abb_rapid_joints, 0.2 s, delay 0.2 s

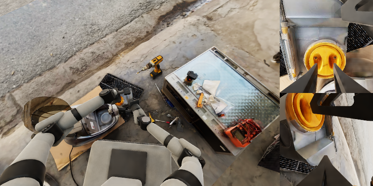R joints -18 27 -61 -89 -38 16 1, 478 42 145, 71 53 -46, 55 -1 83, 0. L joints -37 29 -56 -89 -9 61 -50, 475 125 144, 7 -6 -100, -93 -37 -4, 24. Camera 196 -109 956, 38 9 -92, 8 -99 -7
T_ROB_R: MoveAbsJ [-18.4,26.7,-61.4,-88.7,-37.5,16.3,1.3], vmax, fine, tool0;
T_ROB_R: g_MoveTo 0.0;
T_ROB_L: MoveAbsJ [-37.2,28.7,-55.5,-88.6,-8.5,60.9,-50.1], vmax, fine, tool0;
T_ROB_L: g_MoveTo 23.9;

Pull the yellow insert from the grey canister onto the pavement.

T_ROB_R: MoveAbsJ [-18.5,26.1,-61.4,-87.5,-38.0,14.9,0.6], vmax, fine, tool0;
T_ROB_L: MoveAbsJ [-36.3,27.9,-55.3,-87.1,-9.0,60.2,-49.7], vmax, fine, tool0;
T_ROB_L: g_MoveTo 24.1;
